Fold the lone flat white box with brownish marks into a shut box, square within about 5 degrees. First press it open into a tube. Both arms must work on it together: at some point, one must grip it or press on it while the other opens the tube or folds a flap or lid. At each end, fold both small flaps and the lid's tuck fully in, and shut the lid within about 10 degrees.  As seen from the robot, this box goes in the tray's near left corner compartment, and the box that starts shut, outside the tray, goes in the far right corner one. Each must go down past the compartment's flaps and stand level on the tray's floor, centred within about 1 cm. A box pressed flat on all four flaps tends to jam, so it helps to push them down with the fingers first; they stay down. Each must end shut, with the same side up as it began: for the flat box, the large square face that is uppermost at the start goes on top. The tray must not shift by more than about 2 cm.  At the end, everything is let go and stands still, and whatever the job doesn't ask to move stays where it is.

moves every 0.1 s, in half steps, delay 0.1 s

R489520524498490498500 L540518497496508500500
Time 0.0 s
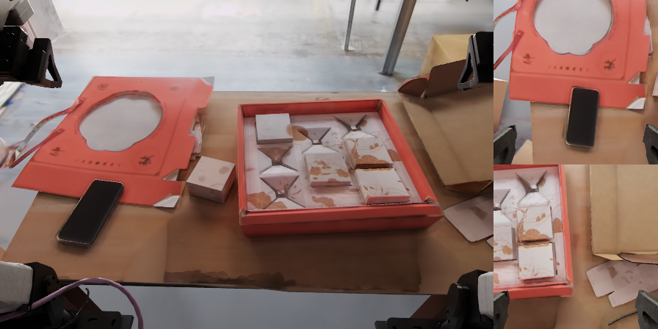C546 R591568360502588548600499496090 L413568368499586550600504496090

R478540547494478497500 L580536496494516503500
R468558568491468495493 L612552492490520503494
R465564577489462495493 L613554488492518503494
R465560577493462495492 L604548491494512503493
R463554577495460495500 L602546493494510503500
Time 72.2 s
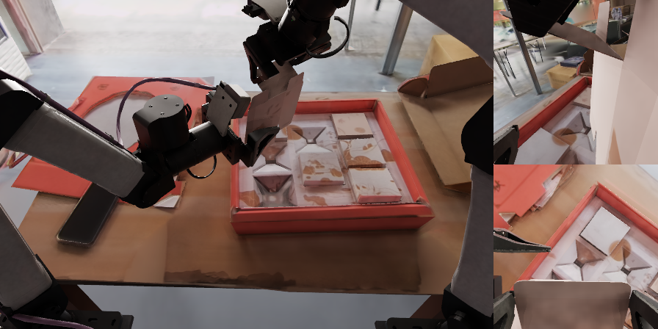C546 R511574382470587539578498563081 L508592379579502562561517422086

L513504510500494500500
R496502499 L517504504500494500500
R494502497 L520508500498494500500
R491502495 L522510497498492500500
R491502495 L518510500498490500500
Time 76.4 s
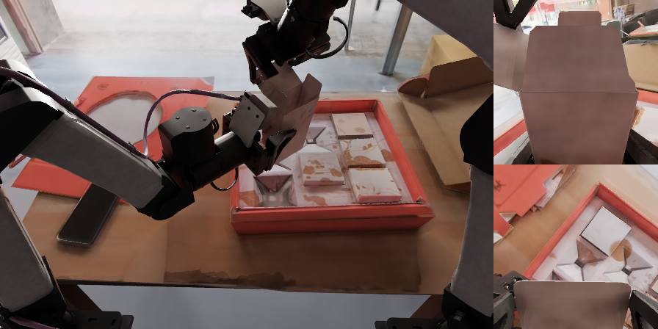C546 R511574382470587539578499563081 L515593372577502564563518424054

hold
hold
L500500500500502500495
L500500500500502500495
L500500500500502500492
L502500498500502500492
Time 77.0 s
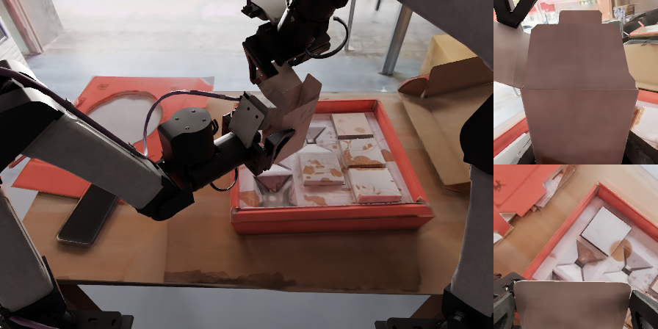C546 R511574382470587539578499563081 L515593372576502564563518424047

L502500498500500500492
L502500500500500500492
L500500500500500500495
L500500502500500500495
L500500500500500500506
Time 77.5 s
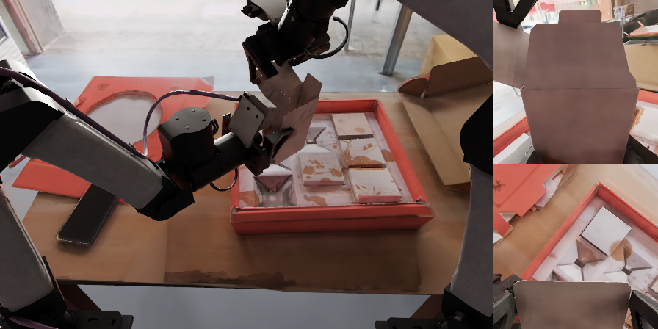C546 R511574382470587539578499563081 L515593372576502564563517424042

hold
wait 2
R500500500498498498514
R500500500498500498510
R500500500500498500507
R500506500
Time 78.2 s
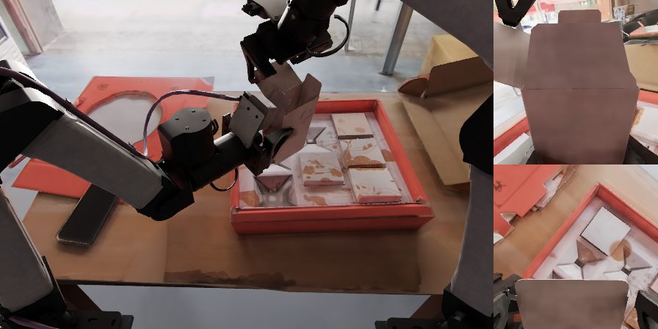C546 R511573382470587539578499563089 L515593371577502564563517424042

R500508500
R498506500
R505486491
R514466484
R519458477509500507500
R521452473520500516500
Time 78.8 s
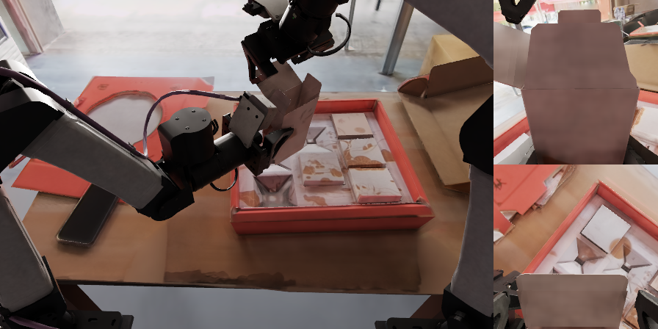C546 R512572381470587539578499563089 L515593371577502564563517424042

R524456469527500521500
R519440475538500530500
R511428489545500535500
R505430493545498537500
R501432496545498537500 L500500500525500521500
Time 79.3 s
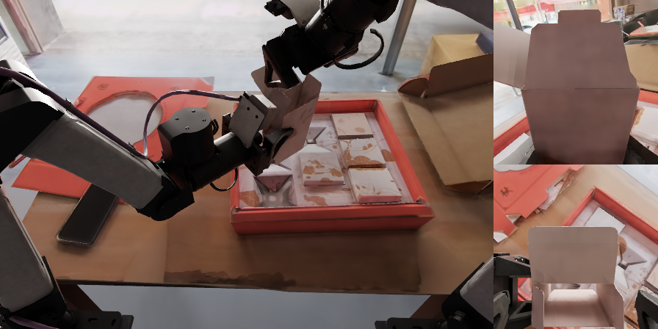C546 R518568373461577551578498562089 L515593371577502564563517424042

R501434496545498537500 L500500500549500540500
R510454485516522550495 L500500500570500558500
R519474473490544566495 L500500500581500567500
R524492465465560579492 L500500500585500572500
R529506458452568585492 L500500500588500574500
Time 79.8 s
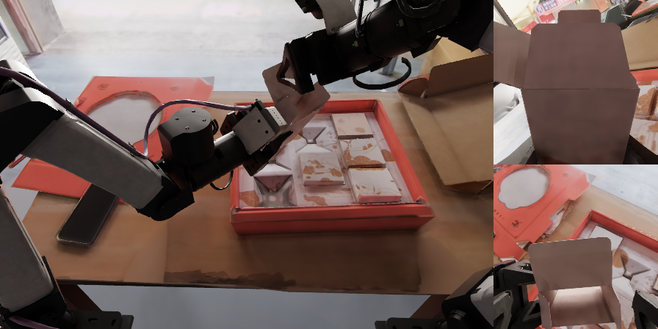C546 R523568367453564561586516549083 L515593371576502564551559438042

R529510456446572587492 L500500500590500574500
R531510456445576589492 L500500500590500576500
R531512454443576590492 L502500500590500576500
R533514456441578590492 L502500500590500576500
R533516456441578590492 L500500500590500576500
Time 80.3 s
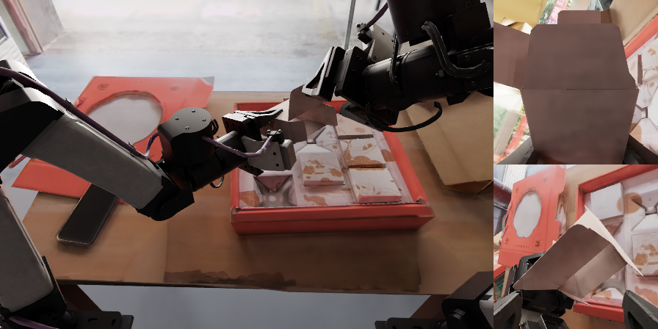C546 R531575357452563561576564493068 L516593371577501564515597481042

R535520455441578590492 L500500500590500576500
R520508469458556568492 L500500500565500554500
R508496487475534543492 L500500500540500533500
R496488500489516526492 L500500500520500518500
R494490503496508515492 L500500500511500509500
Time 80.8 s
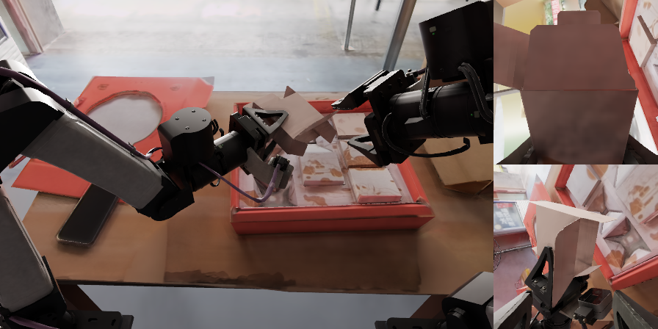C546 R535578350451562561542578454054 L516593371577501564485597517042

R496490502501504510492 L502500500505500505500
R496490502503502506492
R496490502502500504492
R498492502504500503492
R500492502504500501492
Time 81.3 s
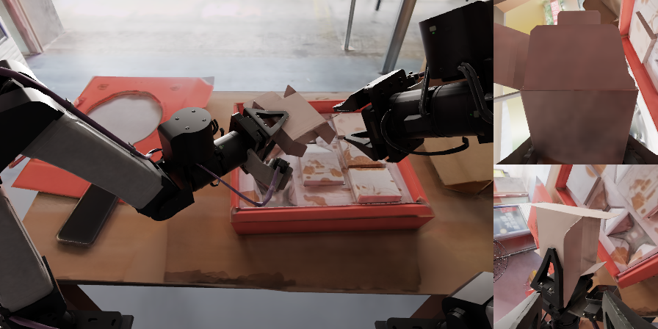C546 R535578351450561561538579452040 L516593371577501564483596520042

R500494500502498502492
R500498500502498500492
R500500500500498498493
hold
hold
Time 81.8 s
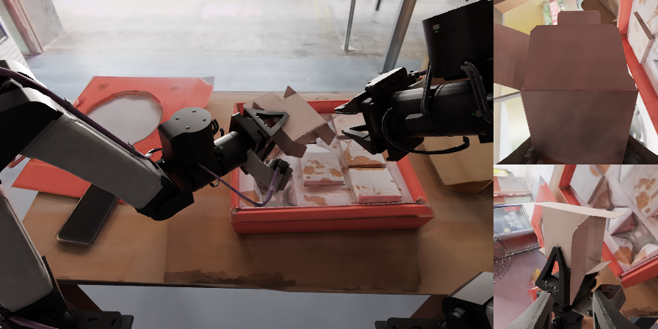C546 R535577351449560562537580453028 L516594371577502564482596519042

hold
hold
R489512511500500498495
R479520523500500500495
R474526531500500500493
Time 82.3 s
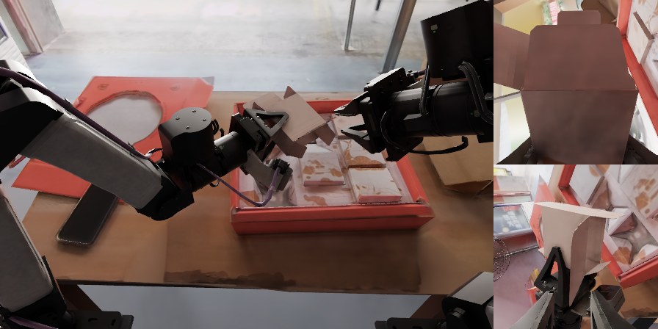C546 R534578352449560561538580453023 L516594371577502564482596519042

R472530532502500502495
R478524521502502502493
R486514514
R493504509504504503493
R499502506502504502494
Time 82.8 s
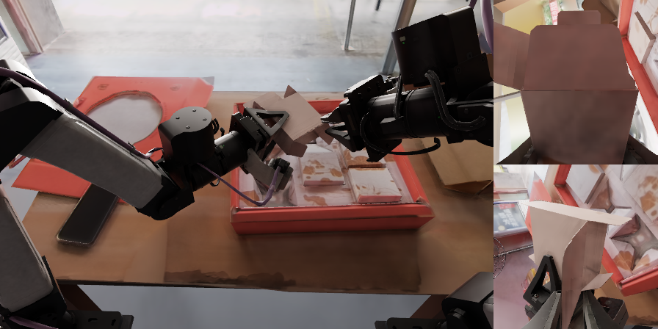C546 R530583355448561560539580454013 L516593371577502564482597519042

R500504504500504502495
R500504504
R500506504
R500504502
R500504502
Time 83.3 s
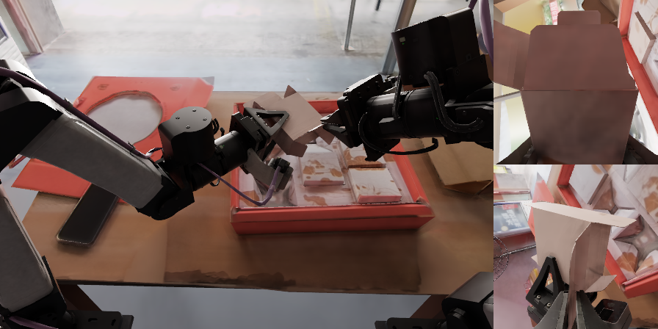C546 R530583356448560561538580454006 L516593371577502564482597519042

hold
R497488504 L498500500482500482500
R491472509 L500500500462500466500
R486458516 L500500500444500453500
R482444520 L500500500435500446500
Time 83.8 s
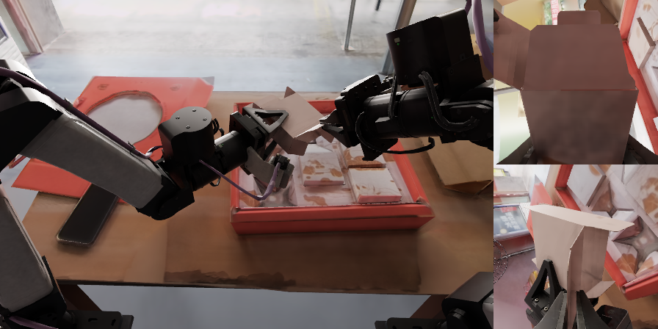C546 R529582358449561561538579452006 L516593371577502564493600506042

R482444520 L500500500430500442500
R481448523 L500502498428500440500
R473450529 L502502498428502440500
R466452536 L502502498428502438500
R461456543 L501502496428504438500
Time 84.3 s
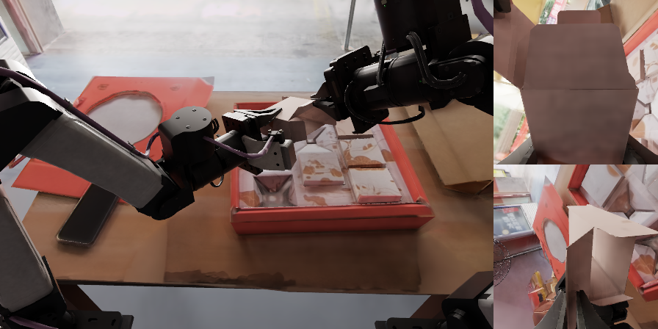C546 R525575363450562561538579452006 L515593372575502566529589465042

R457462546 L505502493428504438500
R454470550 L509502489428506438500
R452476552 L512502484430510440500
R450482552504498503500 L514500482434512442500
R454484548507498505500 L517494478443512447500
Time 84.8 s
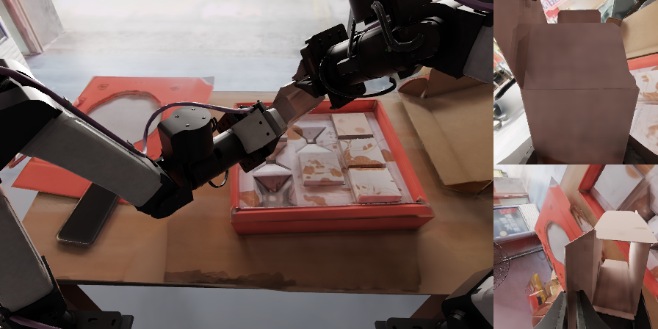C546 R518573372452564560540577451006 L513594375572505569559549436042

R457486542507498507500 L519490475454514453500
R462486537507498507500 L523486473465514460500
R464486533507498507500 L523484473474516467500
R465484530507498507500 L523482473482516472500
R467486528507498509500 L525480471487516475500
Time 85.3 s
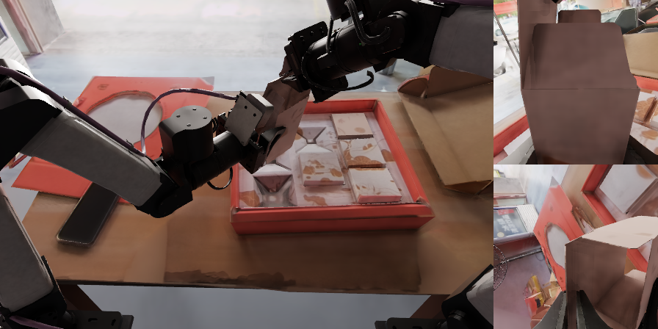C546 R514575377452564560541577450006 L512595376571507570569515429042

R469486528507498509500 L525478471489518477500
R469486528507498509500 L527478471491518479500
R471486526507498507500 L527478471496518480500
R474482521507498507500 L526476469502518486500
R478480517507498507500 L528474468507520491500
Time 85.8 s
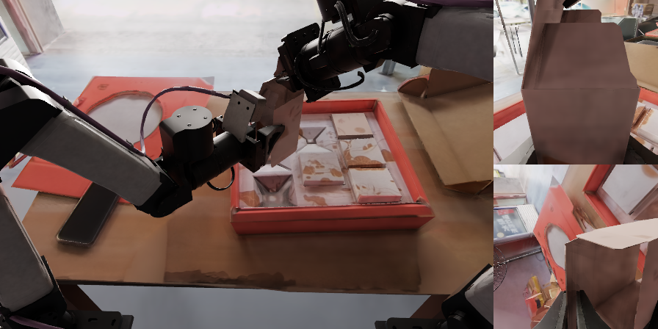C546 R512576379452564560541577450006 L511596376570508571571498430042

R480480515507498507500 L528474468511520493500
R482480514507498507500 L528474468513520494500
R482480514507498507500 L528474468513520494500
R482480514507498507500 L526474469514520496500
R483484512507498507500 L527476471512520497500
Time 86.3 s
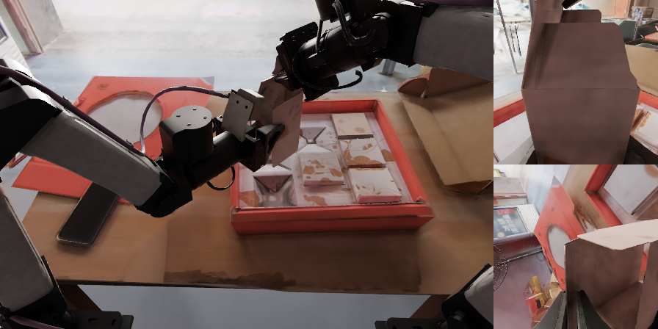C546 R512575379452564560541577451006 L511595376570507571571497430042

R485486512507500507500 L527480471512518497500
R485488512507500507500 L527480471512518497500
R487488512505498507500 L525480471512518497500
R487488512505498507500 L525480471512518497500
R487488510505498507500 L525482471512518497500
R487488512505498507500 L525482471512518499500
R487488512505498507500 L527480471512518497500
R487490512505498507500 L527482471512518499500
R487490512505500505500 L527482471512518499500
R487490512505500505500 L525482471512518499500
R487490510505498507500 L525482471512518499500
R487490510505498507500 L527482471512518499500
R487490510505498505500 L527482471510518499500
R500500500500500500500 L500500500500500500500
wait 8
R500500500500500500510
R500500500500500500510
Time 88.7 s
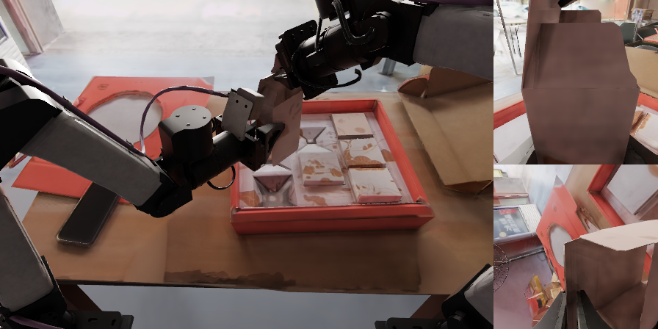C546 R511575380451562561540578452010 L512595375571507570570497429042

R502504498498500498506
R507506493 L482508518496490502500
R507504493 L479514523495488505500
R507504493 L481514523495488505500
R514496484 L482514520495488505500
